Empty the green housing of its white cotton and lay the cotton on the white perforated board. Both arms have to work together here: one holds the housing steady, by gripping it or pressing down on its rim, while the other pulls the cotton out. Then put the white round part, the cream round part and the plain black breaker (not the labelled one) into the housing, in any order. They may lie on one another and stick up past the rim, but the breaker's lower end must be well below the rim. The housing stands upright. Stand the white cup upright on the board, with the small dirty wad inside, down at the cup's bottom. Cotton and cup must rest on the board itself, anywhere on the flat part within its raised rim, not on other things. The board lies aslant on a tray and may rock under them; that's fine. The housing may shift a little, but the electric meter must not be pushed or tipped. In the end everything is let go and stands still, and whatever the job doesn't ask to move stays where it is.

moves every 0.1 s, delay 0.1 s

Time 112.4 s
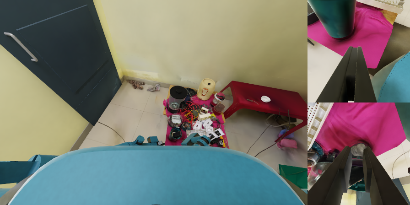C554 R568741320480595525423500437014e619652236 L524752315575562524530500405000e431646267 E500552

hold
hold
hold
R512501501499500498500e501500501
R543504503496500493500e503500503
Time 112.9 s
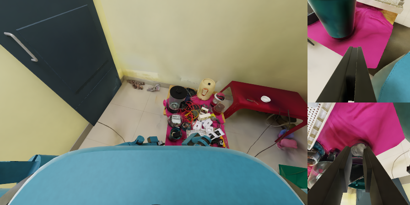C554 R570741319481595525423501436014e620651236 L524752315575562524530500405000e431646267 E500552

R574505501492500488500e504500505
R587503493488501488500e505500506
R584501484486501490500e505500506
R564499480487500494500e503500505
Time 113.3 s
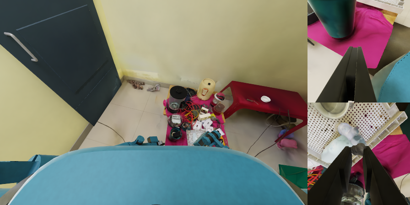C554 R605742315498600507424503435014e621651237 L524752315575562524530500405000e431646267 E500552

R537498485492500498500e502500503
R513499495e501500501
R502500500
hold
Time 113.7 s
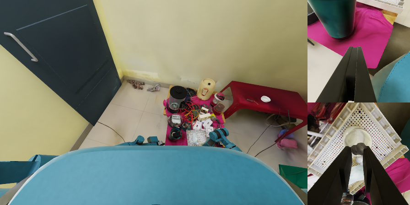C554 R615742311500600500424500435014e622651238 L524752315575562524530500405000e431646267 E500552

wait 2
R500506500
R500512500
R499512500
R499512500
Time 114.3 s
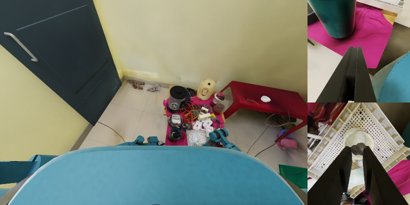C554 R616745311500600500423500436014e622651239 L524752315575562524530500405000e431646267 E500552

R499513500
R499511501
R499511501
R500513500
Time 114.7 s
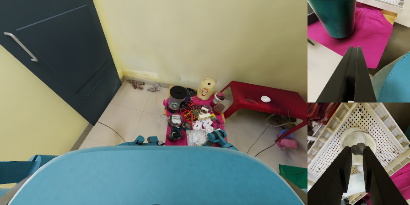C554 R615751311500600500423500436014e621651240 L524752315575562524530500405000e431646267 E500552

R500509500
R500507500
R500509501
R500509501
